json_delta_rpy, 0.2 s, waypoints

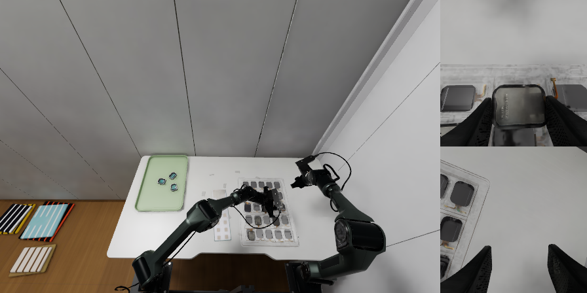R 394 -375 178, 45 -13 -88, 32 -90 30, 48. L 313 -267 59, 3 -83 -56, -100 -3 0, 42. Camera -78 52 977, 65 0 -76, 1 -100 1

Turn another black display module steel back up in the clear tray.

{"right": {"position": {"x": -0.8, "y": 0.0, "z": -1.5}, "rotation": {"roll": 0.0, "pitch": 0.3, "yaw": 0.0}}, "left": {"position": {"x": -1.2, "y": -1.0, "z": -8.1}, "rotation": {"roll": 0.5, "pitch": -0.4, "yaw": -0.4}, "grip": 0.31}}
